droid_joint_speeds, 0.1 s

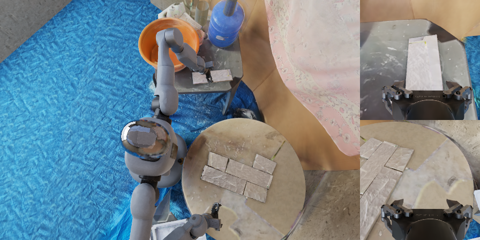R joints 36 6 -95 130 108 -29 39, 429 -294 192, 57 9 -82, 17 -99 1, 102. L joints 25 16 74 -94 -99 1 -3, 260 677 31, 46 22 -86, 26 -96 -10, 102. Camera 133 -81 1532, -4 23 -97, 98 18 0

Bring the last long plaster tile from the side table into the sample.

[0.00, 0.00, 0.00, 0.00, 0.00, 0.00, 0.00, 0.00, 0.00, 0.00, -0.01, 0.00, 0.00, 0.01, 0.00, 0.00]
